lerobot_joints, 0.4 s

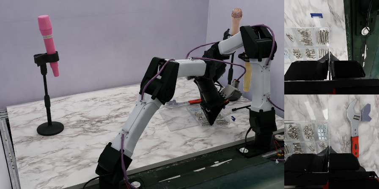R joints -4 104 73 -55 -32 -78, 339 -271 59, 11 52 -85, 97 -25 -2, 2. L joints -69 136 126 -58 16 32, 159 -191 61, -13 -42 -90, -97 25 2, 2. Camera -772 567 671, 83 -40 -39, -43 -90 0
{"right_j1.pos": -4.3, "right_j2.pos": 103.9, "right_j3.pos": 73.1, "right_j4.pos": -54.9, "right_j5.pos": -32.3, "right_j6.pos": -78.2, "right_grip.pos": 2, "left_j1.pos": -69.3, "left_j2.pos": 136.3, "left_j3.pos": 125.5, "left_j4.pos": -58.2, "left_j5.pos": 16.4, "left_j6.pos": 32.0, "left_grip.pos": 2}

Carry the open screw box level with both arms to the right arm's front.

{"right_j1.pos": -5.0, "right_j2.pos": 105.1, "right_j3.pos": 70.3, "right_j4.pos": -50.7, "right_j5.pos": -35.7, "right_j6.pos": -80.3, "right_grip.pos": 0, "left_j1.pos": -69.6, "left_j2.pos": 135.6, "left_j3.pos": 119.3, "left_j4.pos": -52.2, "left_j5.pos": 15.1, "left_j6.pos": 30.6, "left_grip.pos": 0}
